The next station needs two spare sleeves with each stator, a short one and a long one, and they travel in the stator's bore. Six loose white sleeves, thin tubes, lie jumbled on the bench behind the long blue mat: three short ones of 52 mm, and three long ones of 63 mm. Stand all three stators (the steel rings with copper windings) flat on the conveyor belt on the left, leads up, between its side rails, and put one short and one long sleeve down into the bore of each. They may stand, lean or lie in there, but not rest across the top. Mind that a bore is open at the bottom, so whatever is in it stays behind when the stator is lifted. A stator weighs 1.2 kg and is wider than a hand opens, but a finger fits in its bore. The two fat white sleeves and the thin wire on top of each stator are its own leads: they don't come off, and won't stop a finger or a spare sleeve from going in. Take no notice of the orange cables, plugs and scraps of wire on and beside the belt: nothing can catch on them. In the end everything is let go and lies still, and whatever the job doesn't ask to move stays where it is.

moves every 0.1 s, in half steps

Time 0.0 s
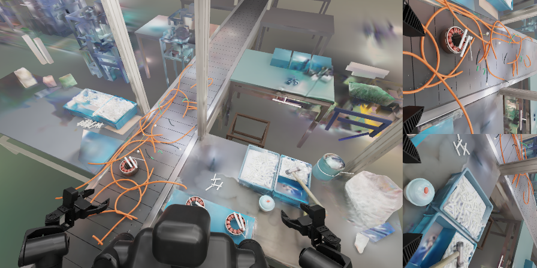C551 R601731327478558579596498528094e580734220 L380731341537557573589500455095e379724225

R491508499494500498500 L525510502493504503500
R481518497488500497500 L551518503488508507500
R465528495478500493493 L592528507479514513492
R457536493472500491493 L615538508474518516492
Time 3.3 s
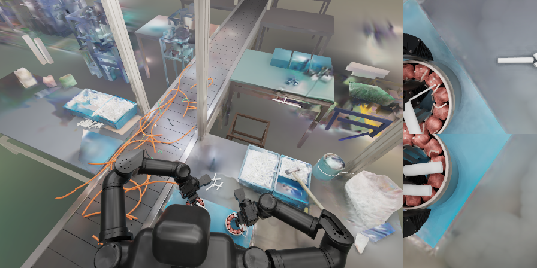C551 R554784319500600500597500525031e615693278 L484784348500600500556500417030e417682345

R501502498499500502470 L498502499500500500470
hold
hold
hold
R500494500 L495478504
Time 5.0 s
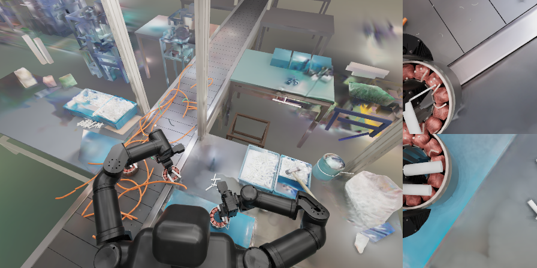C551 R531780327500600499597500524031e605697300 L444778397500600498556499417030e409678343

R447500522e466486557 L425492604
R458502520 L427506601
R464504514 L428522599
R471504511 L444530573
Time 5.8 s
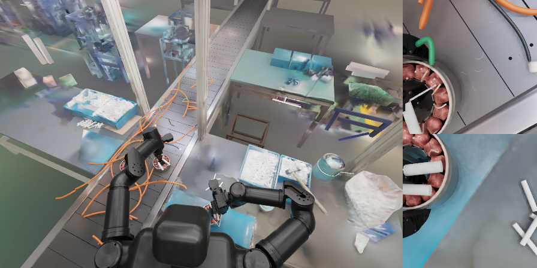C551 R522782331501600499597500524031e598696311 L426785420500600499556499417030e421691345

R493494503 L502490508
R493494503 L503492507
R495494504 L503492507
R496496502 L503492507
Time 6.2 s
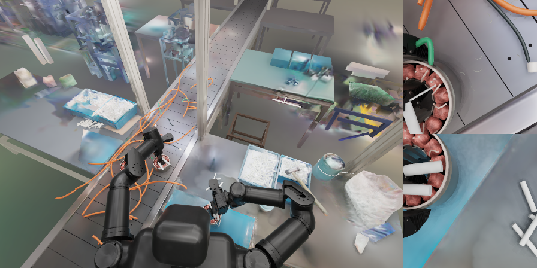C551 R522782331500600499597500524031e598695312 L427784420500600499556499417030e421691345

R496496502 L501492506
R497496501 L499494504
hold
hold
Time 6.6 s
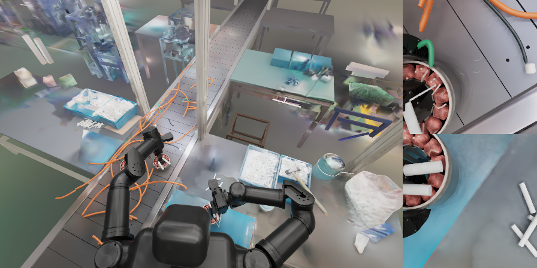C551 R521781331500600499597500525031e598695312 L427784421500600500556500417030e421691345

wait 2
R500508500 L500508500
R502516501 L500516500
R501518498 L501520498
R502518497 L502520497
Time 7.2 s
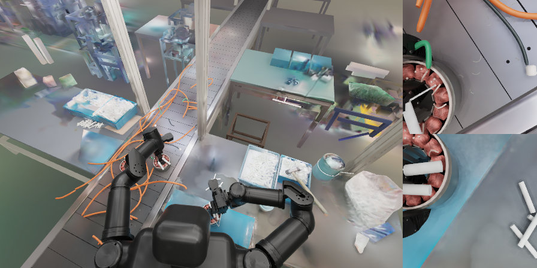C551 R521783332500600500597500525031e598696312 L426785422500600500557500418030e422692345

R499512497498500499522 L502512497500500500522
R501508498499500497522e494488508 L501510496498500499522
R502504497500500500519e496488507 L501508496498500499520
R507508493499498497509 L500514490497500501509
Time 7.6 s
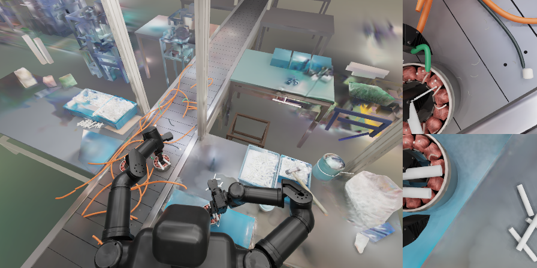C551 R520783332499600501597501525050e597695313 L426784423500600502557501418050e422692345

R509508494 L501516488
R508508496 L501516488
R505506496 L501514491
R504504498 L501508496
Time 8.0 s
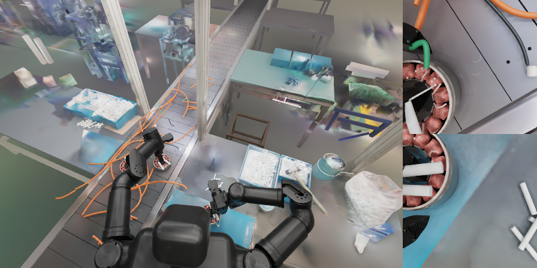C551 R521784332500600500597500525051e597695313 L427786422500600500557500418051e423693345

L501504498
L498500499
hold
hold
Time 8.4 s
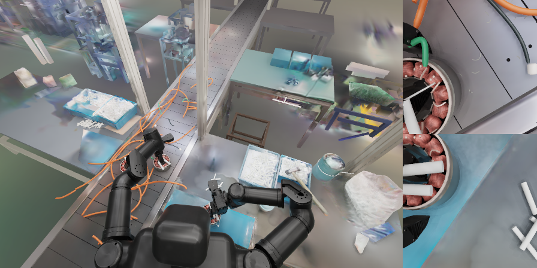C551 R521784331500600500597500525051e597695313 L427787421500600500557500418051e422693345

hold
R500490500 L499474502
R500478500 L499450502
R500462500 L507412497
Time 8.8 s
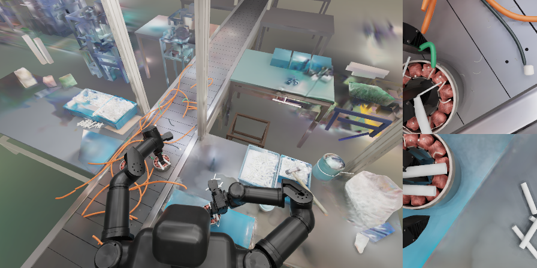C551 R521782331501600500597499525051e597693313 L427780421500600500557500418051e420688345

R499450502 L515390486
R501436503 L547416455502500501500
R502428504e511448491 L580456421502498501500
R523432501512496503500e531448461 L601486397497498498500
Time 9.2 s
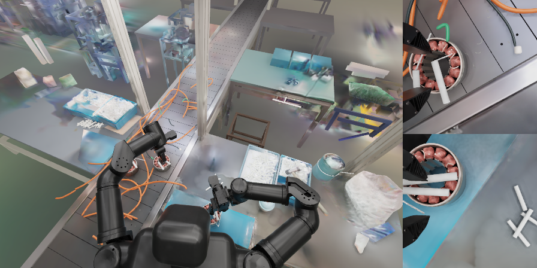C551 R522769331500600501597500526051e600687309 L437767410499600500560501420051e413674343

R543442493522490507500 L599488400e473498494
R560460483525488510500 L596492401499498497500e479512498
R566472482529486510500 L604496396498496496500
R568478478531484511500 L597496399
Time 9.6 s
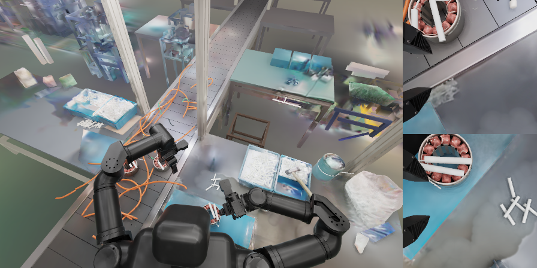C551 R535762329493598520594500535051e612685287 L455766390499600500563501422051e411674343

R569478477530484513500 L594498400498496499500
R571478478527486513500 L593498398e519460496
R573476482529488515500 L587498400500496500500e528448495
R572476483530488513500 L580496402502496504500
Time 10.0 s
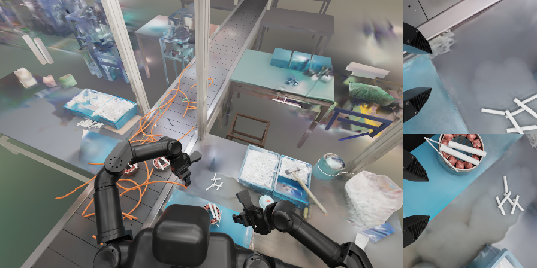C551 R549758324479590538589501546051e614690249 L475765369501600500566499425051e414669342

R572476483530488513500 L580498402
R569476484529488515500e383610308 L585500398501498503500
R571474480529486517500e357556305 L587500400500496500500
R571476473527486518500e355508325 L582516403
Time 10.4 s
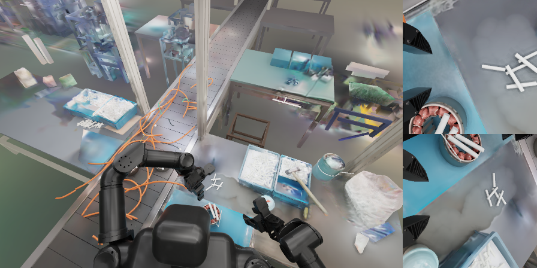C551 R560754325468579552585500552051e600701219 L493765350500600500569500427051e423666342

R573480460523484516500e364478351 L579528408500498500500e551536510
R563492453515484510500e395470395 L559534427e536556515
R550504459507490507500e437476443 L545534441496500499500
R521504483504498505500 L525518471
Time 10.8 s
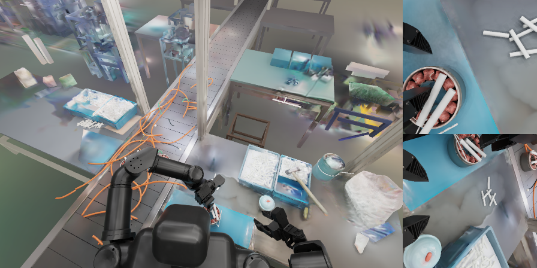C551 R570752319458571557580500560051e584699202 L504771337500600500570500428051e431672344

R506502494 L509506487e502518504
Le493512503
L502500497
hold
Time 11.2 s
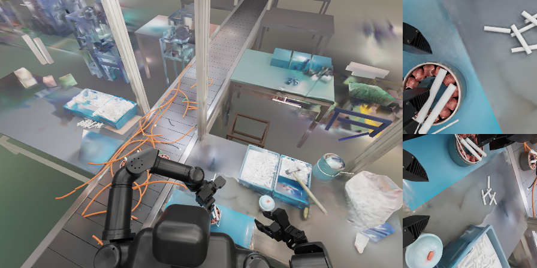C551 R571752319458571557581500559051e583698201 L504771336500600500570500428051e431675344

hold
L500514500
L497530501
L497544498e490558508
L499548497e488570507
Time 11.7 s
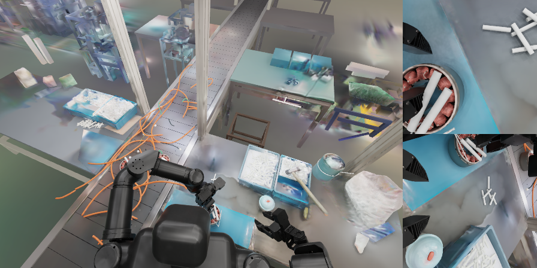C551 R571752319458571557581500559051e583698201 L504777337500600501569501428051e431680345

L500548493
L501544496
L499526497500498500460
L499510497500498500460e490538500
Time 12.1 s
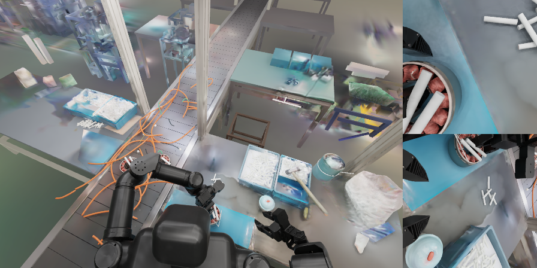C551 R571752319458571557581500559051e583698201 L504784337500600500570500428037e430687346

L501502498500500500460e487538498
L499506497498500499470
L499504497500500500470
L498504499500500500470
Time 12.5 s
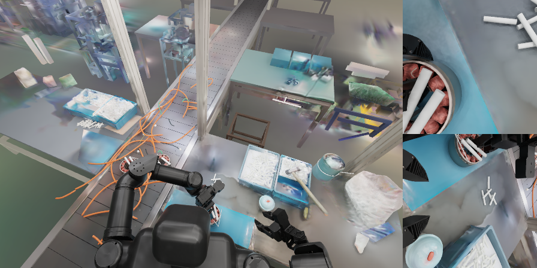C551 R571752319458571557581500559051e583698201 L504784337500600500570500428030e428691345

L498504499
L498504499
L498504499
L498504499
L498504499
L498504499
L498504499
L498504499
L498504499
L498504499
L498504499
L494480501
L491456503
L455450527
L429456551e421478495
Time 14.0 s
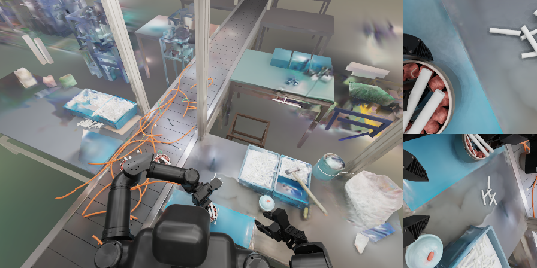C551 R571752319458571557581500559051e583698201 L497778339499600499569500428030e422688345

L402474567e409486489
L403484562
L401488561
L399490564
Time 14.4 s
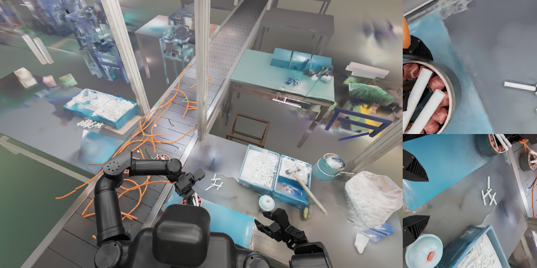C551 R571752319458571557581500559051e583698201 L475777352499600499569500428030e404686342

L399490567
L400488565
L402486567
L401486568e455486477
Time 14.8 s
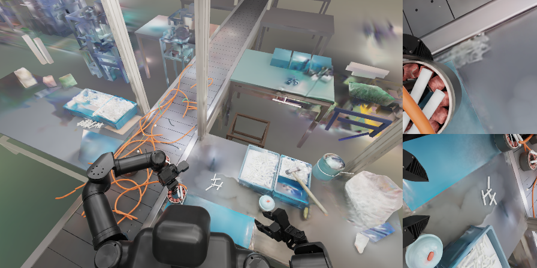C551 R571752319458571557581500559051e583698201 L453778364499600499569500428030e392686337

L402488567e461484479
L399486567
L401488568
L405492566
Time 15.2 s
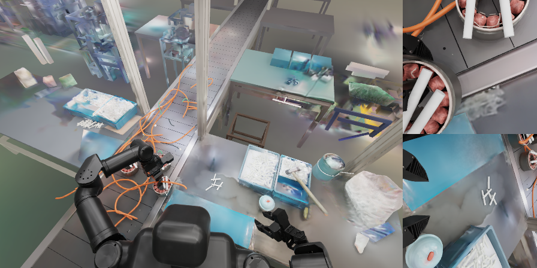C551 R571752319458571557581500559051e583698201 L431778377499600500569501428030e385686333

L409506559e478484485
L412518559e486474488
L427518547
L443518539
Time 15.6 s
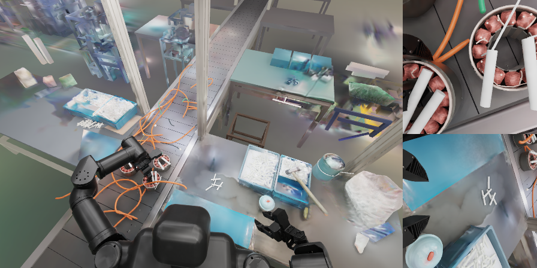C551 R571752319458571557581500559051e583698201 L414783386499600499570500428030e382684331

L479506520
L497496512
L507490507
L507490507
L507490507
L506490509
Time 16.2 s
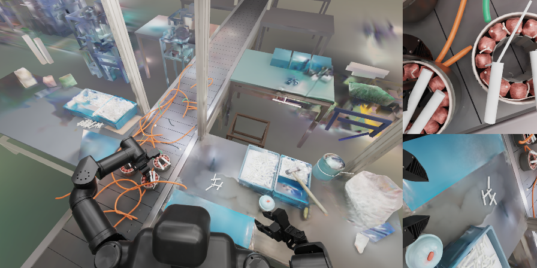C551 R571752319458571557581500559051e583698201 L412784388499600499570500428030e382685330

L506490509
L504494508
L502496504
hold
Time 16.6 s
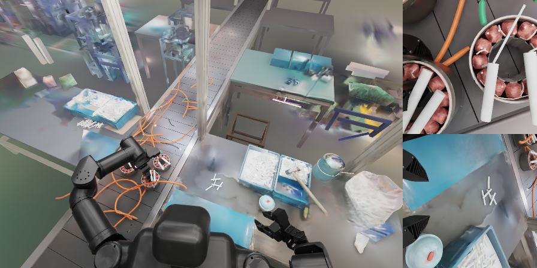C551 R571752319458571557581500559051e583698201 L412783389500600500570500428030e382684331

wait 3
L500508500
L500516500
L498520499
L498518496
L499512497499500502522
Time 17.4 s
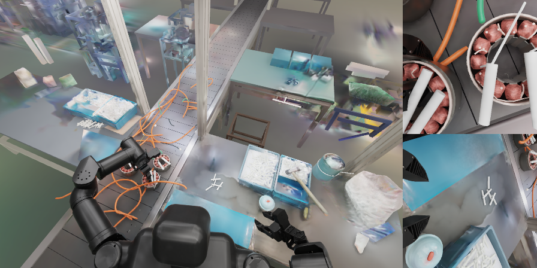C551 R571752319458571557581500559051e583698201 L413785389500600500570500428030e382685331

L499508497499500502522e507490504
L498506496499500502520e505490503
L487510494498500503509
L491512492
